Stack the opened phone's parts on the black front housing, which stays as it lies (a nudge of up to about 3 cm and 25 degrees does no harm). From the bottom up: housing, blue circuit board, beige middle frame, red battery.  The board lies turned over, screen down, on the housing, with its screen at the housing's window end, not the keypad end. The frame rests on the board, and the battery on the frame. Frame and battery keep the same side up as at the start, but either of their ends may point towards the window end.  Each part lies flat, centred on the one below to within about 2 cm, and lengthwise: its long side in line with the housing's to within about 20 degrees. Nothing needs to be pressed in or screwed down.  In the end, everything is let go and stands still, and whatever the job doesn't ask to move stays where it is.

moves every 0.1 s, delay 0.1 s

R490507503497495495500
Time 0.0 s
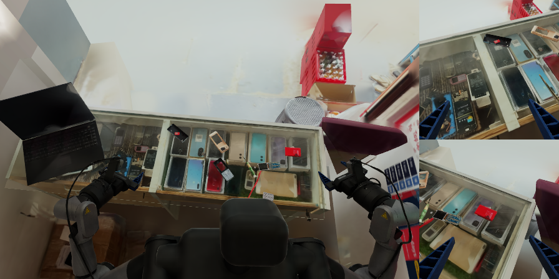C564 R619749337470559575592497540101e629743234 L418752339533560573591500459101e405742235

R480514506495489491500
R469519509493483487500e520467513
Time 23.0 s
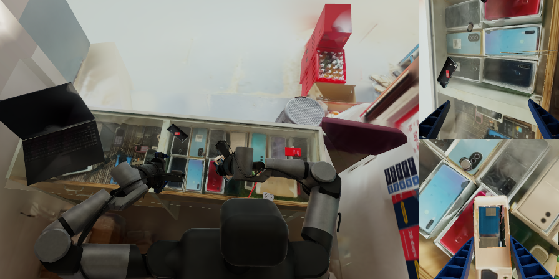C564 R515789351479592532583500556046e592718315 L453764342527585546496549413101e399684259

R499510499
R500507498
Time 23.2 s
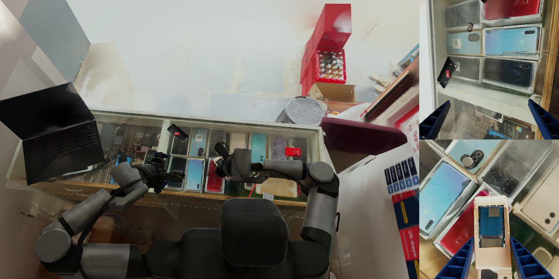C564 R515791351479593532583500556046e591719315 L453764342527585546496549413101e399684259

R500503499500499500515
R499501499500499500515
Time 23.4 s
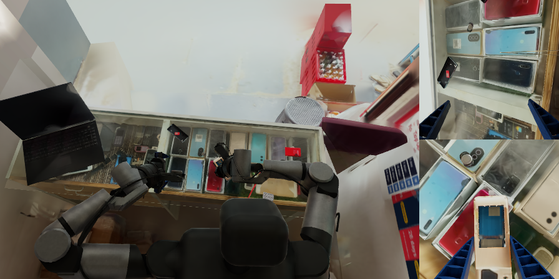C564 R515792351479593532583500556050e591720315 L453764342527585546496549413101e399684259

R499501500500500500510
hold
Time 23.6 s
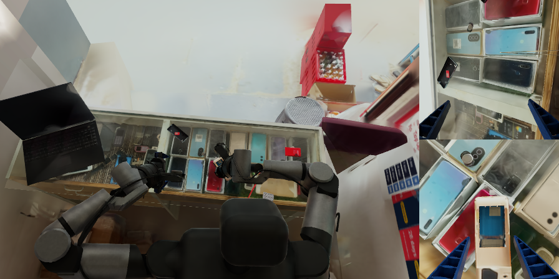C564 R515792351479592532583500556060e591720315 L453764342527585546496549413101e399684259

hold
hold
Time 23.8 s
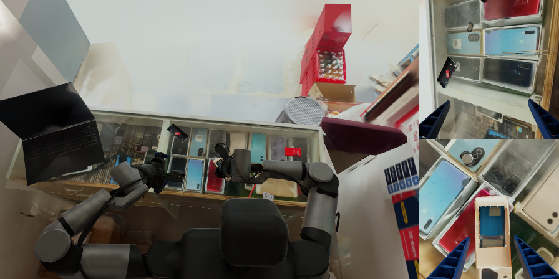C564 R514792351479593532583500556060e591720315 L453764342527585546496549413101e399684259

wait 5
R501492500
R501485500
R508479505500497499500
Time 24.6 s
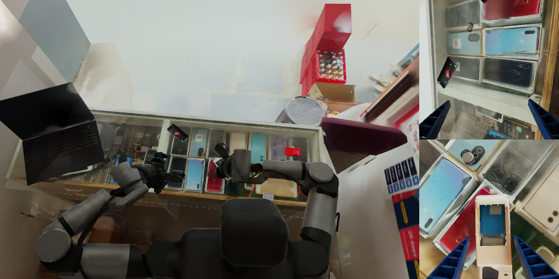C564 R515790351479593531583500556060e592718315 L453764342527585546496549413101e399684259

R515478507500495499500
R528478512500493498500
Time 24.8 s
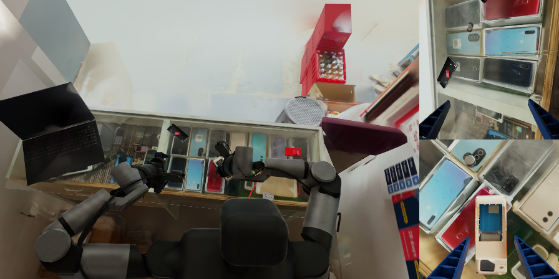C564 R518786352479593529581500559060e594716315 L453764342527585546496549413101e399684259

R536480514499489497500
R547484519499487497500
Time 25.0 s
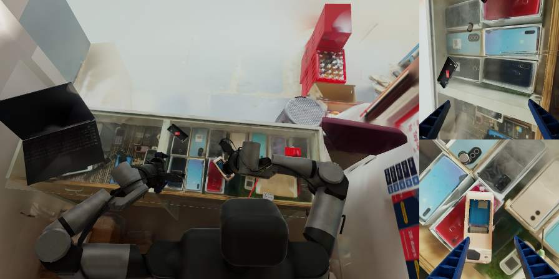C564 R525783353479594526574498567060e600713313 L453764342527585546496549413101e399684259

R555488522499486496500e534482485
R560493522499486496507e531486484
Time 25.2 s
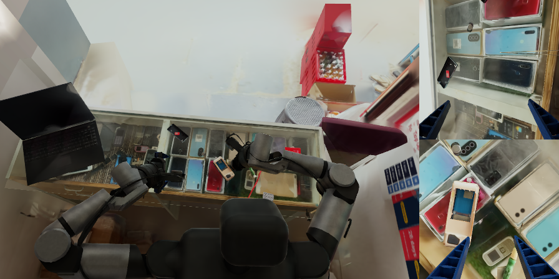C564 R536780357478595522565498576060e606710310 L453764342527585546496549413101e399684259

R560495523499485496507
R560499521498485497506
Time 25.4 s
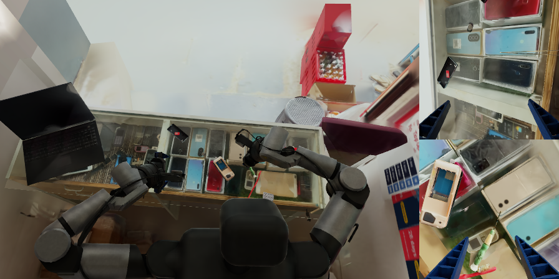C564 R548779361478596518554496584066e611708307 L453764342527585546496549413101e399684259

R560501521498485497500
R560504521498485497500
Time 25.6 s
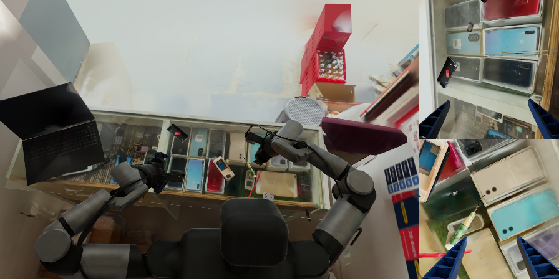C564 R560780364479597514543496590068e615708304 L453764342527585546496549413101e399684259

R559506520498485498500
R557510519497486499500
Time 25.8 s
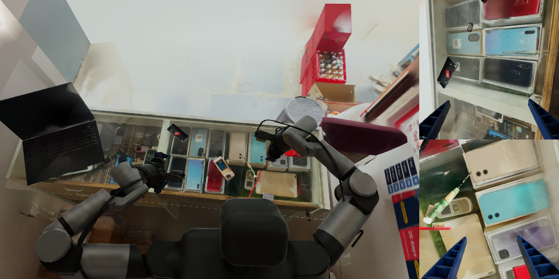C564 R572781368479597510530497595068e615708304 L453764342527585546496549413101e399684259

R554513518497486499500
R543515515498489499500
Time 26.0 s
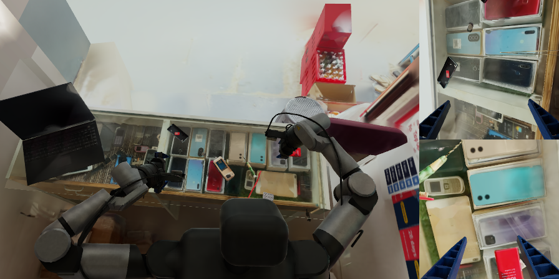C564 R584784372479598505518498598068e614710305 L453764342527585546496549413101e399684259

R534515512499492500500
R521515507499495500500
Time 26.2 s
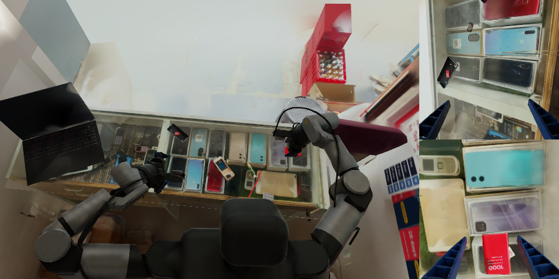C564 R592787374479598503511499599068e611712307 L453764342527585546496549413101e399684259

R513515504499497500500
R505508502
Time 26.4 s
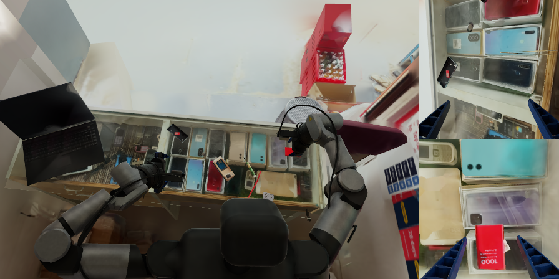C564 R595790375479598503508499600068e609713308 L453764342527585546496549413101e399684259

R502502500e497496502
hold
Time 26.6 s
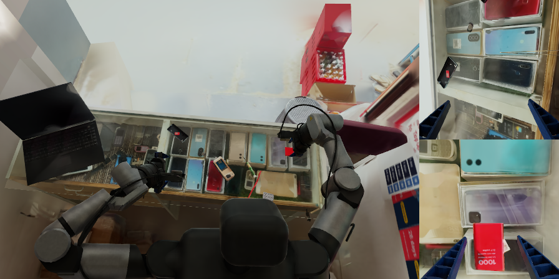C564 R595791375478598502509500600068e608713309 L453764342527585546496549413101e399684259

R503498501
hold
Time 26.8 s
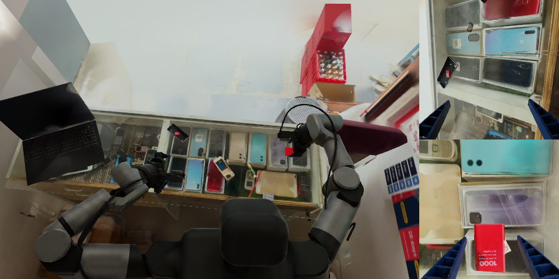C564 R595791375479598502509500600068e607713309 L453764342527585546496549413101e399684259

hold
hold
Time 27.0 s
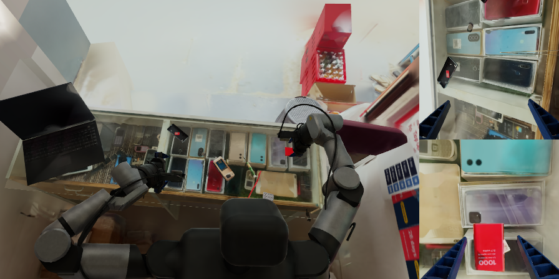C564 R595791375479598502508500600068e607713309 L453764342527585546496549413101e399684259

hold
hold
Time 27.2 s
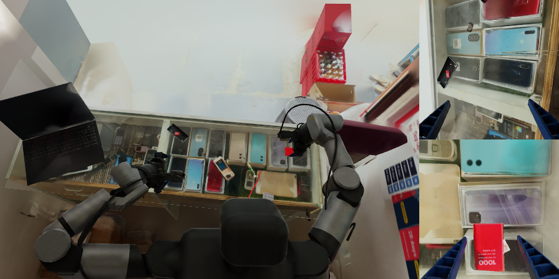C564 R595791375479598502508500600068e608713309 L453764342527585546496549413101e399684259

R500504498
R500509496
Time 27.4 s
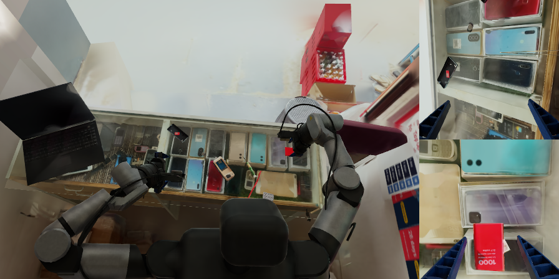C564 R595791375479598502508499600068e608713309 L453764342527585546496549413101e399684259

R500512495
R500512497499499500500
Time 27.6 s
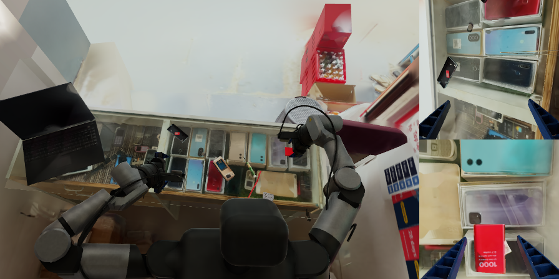C564 R595793374479598502508499600068e608714308 L453764342527585546496549413101e399684259

R500510498
R499509498
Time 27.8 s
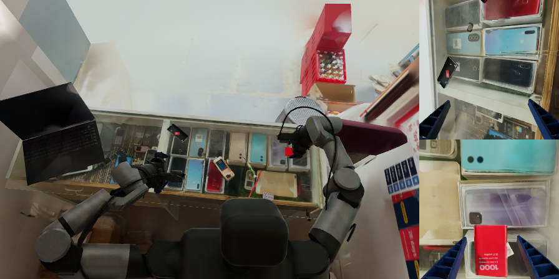C564 R595795374479598502507500600068e608714308 L453764342527585546496549413101e399684259

R500506499
R499503499
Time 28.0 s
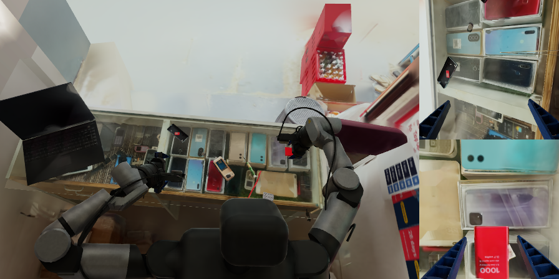C564 R595796374479598502507500600068e608715308 L453764342527585546496549413101e399684259

R499502500500500500466
R500502500500500500466
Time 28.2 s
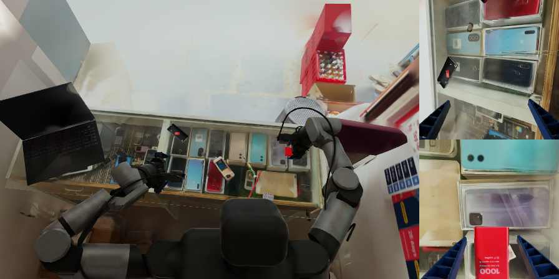C564 R595796374479598502507500600055e608715308 L453764342527585546496549413101e399684259

R500502499500500500479
R499502499500500500489
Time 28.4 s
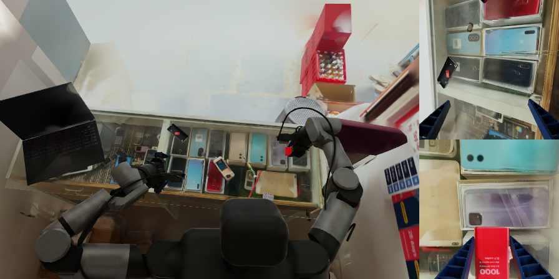C564 R595796374479598502507500600046e608715308 L453764342527585546496549413101e399684259

R500501499500500500490
R500501499500500500490
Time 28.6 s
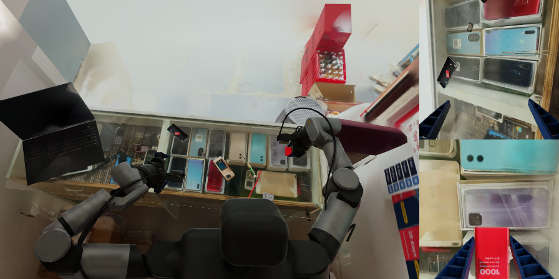C564 R595796374479598502507499600046e608715308 L453764342527585546496549413101e399684259

hold
hold
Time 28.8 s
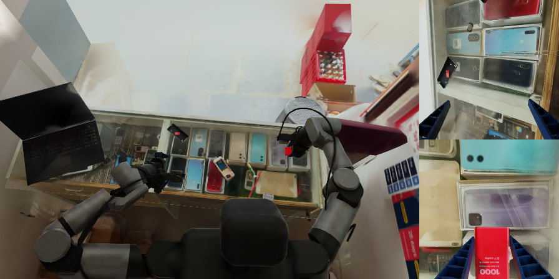C564 R595796374479598502507499600046e608715308 L453764342527585546496549413101e399684259

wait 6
R500494499
R499487499
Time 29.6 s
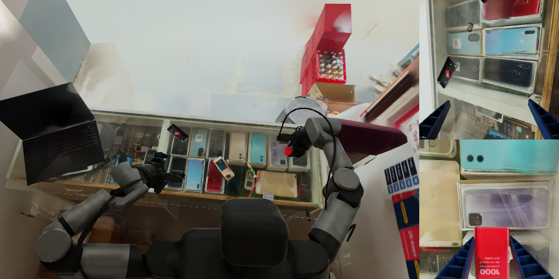C564 R595796373479598502507500600046e609714308 L453764342527585546496549413101e399684259

R493479499500503500490
R485476498500506500490
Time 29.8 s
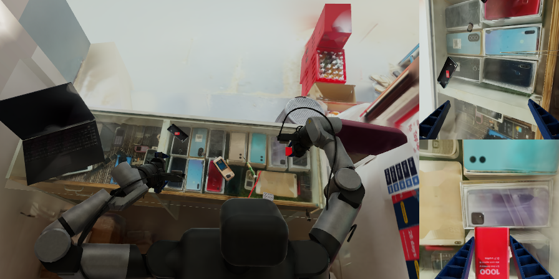C564 R594792373479598502510501599046e610713307 L453764342527585546496549413101e399684259

R474475495500509499490
R466475492501512499490
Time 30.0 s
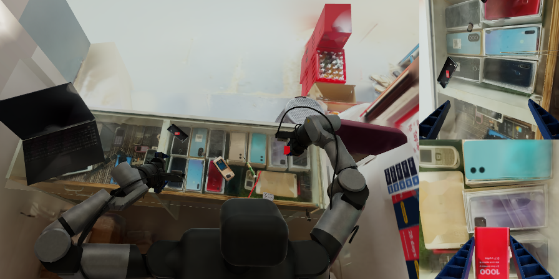C564 R589788372480598502519501598046e612710306 L453764342527585546496549413101e399684259

R454478490501515499490
R448481487501518499490e498479501
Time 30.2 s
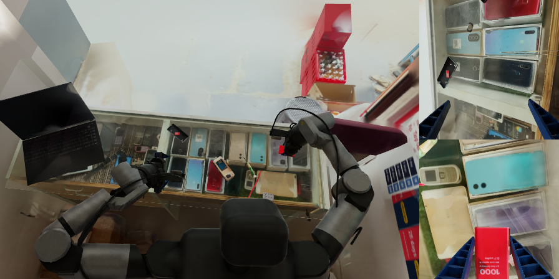C564 R581783370481598505531501595046e613707306 L453764342527585546496549413101e399684259

R442485486501518499490e492481504
R444488485501519499490
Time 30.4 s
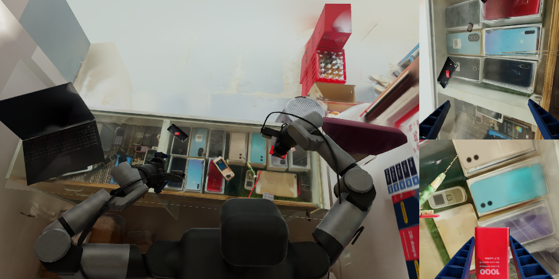C564 R569781368483598508546501589046e612703306 L453764342527585546496549413101e399684259

R441494485501519500490
R440498485501519500490
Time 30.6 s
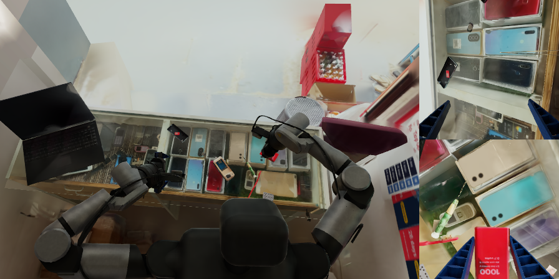C564 R557779365484598511560501580046e608702309 L453764342527585546496549413101e399684259

R443501485501518500490
R447503486502516501490
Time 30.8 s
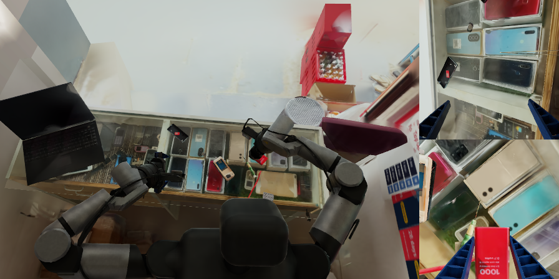C564 R545780362486598514572500569046e602701312 L453764342527585546496549413101e399684259

R455505488502514501490
R462505489501511500490
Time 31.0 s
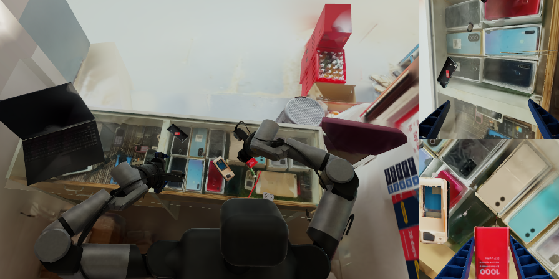C564 R536781360487598517580500560046e597701314 L453764342527585546496549413101e399684259

R479502494500505500490
R493499499
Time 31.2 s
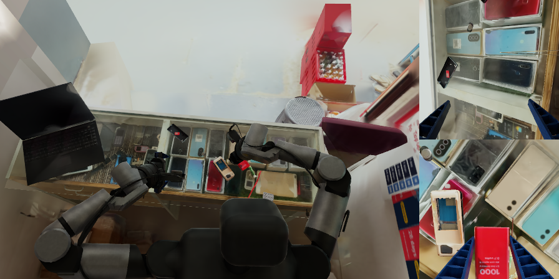C564 R530782359488598517582500557046e593701315 L453764342527585546496549413101e399684259

R501499502
hold
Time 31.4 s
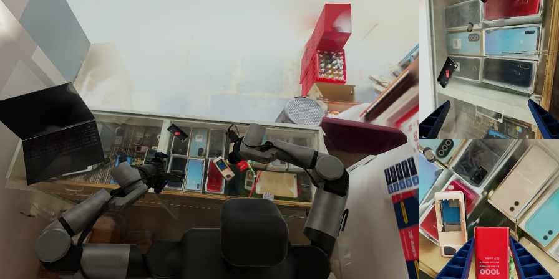C564 R530782359488598517583500556046e593701316 L453764342527585546496549413101e399684259

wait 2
R489501498
R478503495
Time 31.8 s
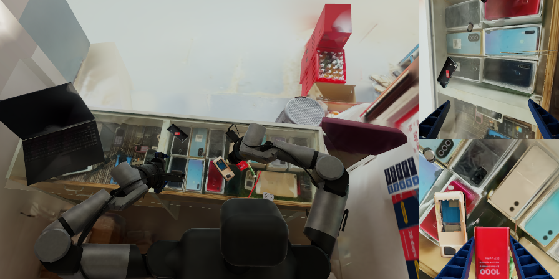C564 R529782359488598517583500556046e591702316 L453764342527585546496549413101e399684259

R469505493
R466506493
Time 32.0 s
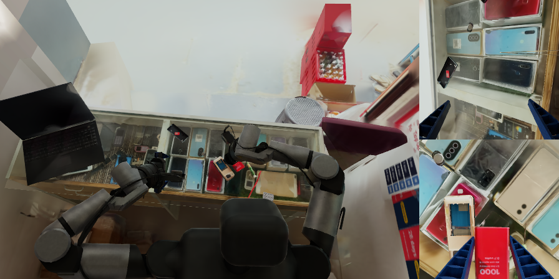C564 R523783358488598517583500556046e587702317 L453764342527585546496549413101e399684259

R469508493
R475510495500499500490
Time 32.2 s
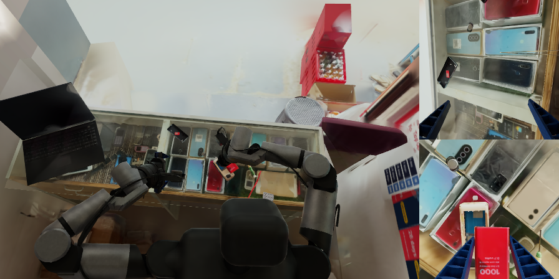C564 R516785356488598517582500557046e581703318 L453764342527585546496549413101e399684259

R486512498
R494512499
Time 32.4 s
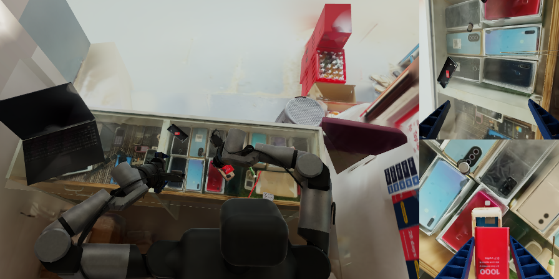C564 R512787356488598517582500557046e578705319 L453764342527585546496549413101e399684259

R499510499
R499508499
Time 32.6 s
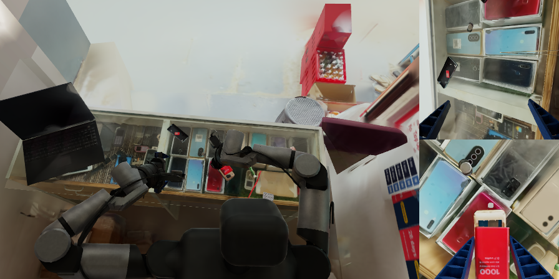C564 R512789356488598517582500557046e578706319 L453764342527585546496549413101e399684259

R500504500500500500515
R500502500500500500516
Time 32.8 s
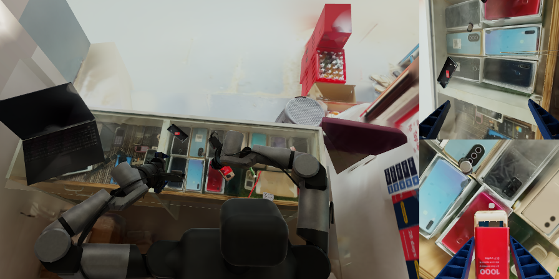C564 R512790356488598517582500557049e577706319 L453764342527585546496549413101e399684259

R500501500500500500510
hold
